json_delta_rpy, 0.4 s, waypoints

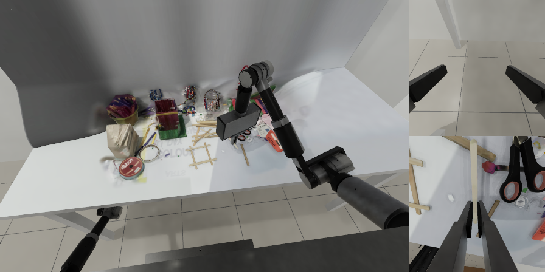R 561 -176 42, 1 0 -100, 38 -92 0, 5. L 654 411 -385, 75 0 -66, 0 -100 1, 82. Base. Head -7 50. Camera 143 -9 611, 63 -7 -77, -12 -99 0

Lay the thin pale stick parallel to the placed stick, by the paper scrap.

{"right": {"position": {"x": -20.7, "y": 5.2, "z": 4.9}, "rotation": {"roll": -0.2, "pitch": 0.7, "yaw": -6.9}, "grip": 0.00}, "left": {"position": {"x": -0.2, "y": 0.1, "z": -0.1}, "rotation": {"roll": 0.0, "pitch": 0.1, "yaw": 0.1}}, "base": {"forward": -0.2, "left": -0.2, "turn_left": 0.0}}
